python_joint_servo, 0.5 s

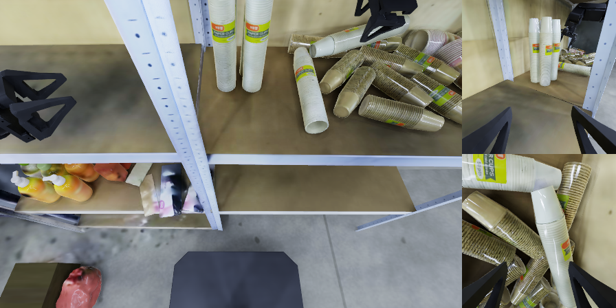R joints -85 37 77 -57 -42 71 53, 708 -277 144, 31 4 -95, 95 6 32, 68. L joints -2 -61 0 91 58 -54 4, 497 326 144, 57 -82 1, -82 -57 0, 68. Torso joints 12. Base. Camera 217 23 406, 49 0 -87, 0 -100 0
right.servo_j([-1.489, 0.640, 1.341, -0.991, -0.732, 1.233, 0.921])
right.gripper.move(0.068)
left.servo_j([-0.029, -1.058, -0.006, 1.582, 1.009, -0.948, 0.065])
left.gripper.move(0.068)
torso.move(0.012)
base.move(0.000, 0.000, 0.000)

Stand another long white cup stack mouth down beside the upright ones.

right.servo_j([-1.574, 0.450, 1.514, -0.757, -0.034, 1.355, 0.350])
right.gripper.move(0.069)
